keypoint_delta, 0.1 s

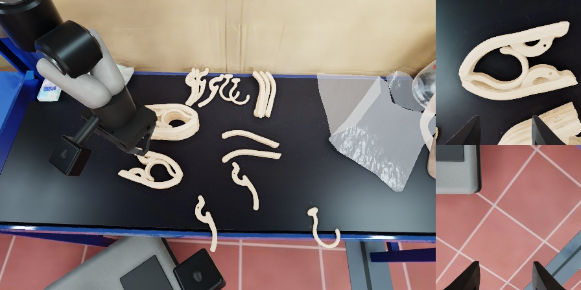R 11 416 -73, -9 99 12, 83 0 56, 33. L -157 424 190, 3 99 -15, -83 10 55, 32. Camera 550, -3 91 41, 100 3 0

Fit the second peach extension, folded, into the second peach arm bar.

R505509510497498513490498508 L512502512500500490513496496
